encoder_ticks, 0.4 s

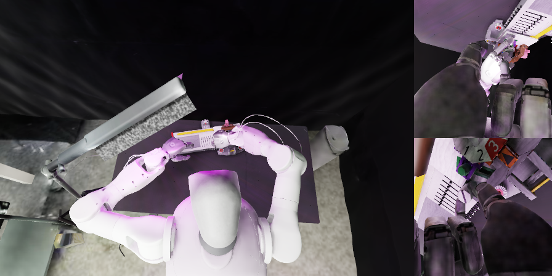R joints 106 -13 -54 66 -130 -37 12, 532 -26 76, 51 11 -85, 7 -99 -8, 18, tips -42 -82 196, -42 -109 197, -26 -79 97, -5 -80 91, 14 -85 82. L joints 62 -73 15 116 -104 -3 -1, 413 133 194, 12 -45 -88, 92 -30 27, 36, tips -45 79 194, -44 126 194, -22 83 95, -3 85 90, 15 90 78. Camera 7 29 1301, 40 1 -91, 1 -100 -1
3252,1896,1429,2803,574,1625,2180,18,-42,-82,196,-42,-109,197,-26,-79,97,-5,-80,91,14,-85,82,2757,1220,2217,3371,866,2017,2031,36,-45,79,194,-44,126,194,-22,83,95,-3,85,90,15,90,78

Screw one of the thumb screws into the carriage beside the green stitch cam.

3256,1892,1431,2823,584,1659,2158,0,-42,-82,196,-42,-109,197,-26,-79,97,-5,-80,91,14,-85,82,2757,1220,2217,3371,866,2017,2031,38,-44,79,194,-44,125,194,-22,83,95,-3,85,90,15,90,78
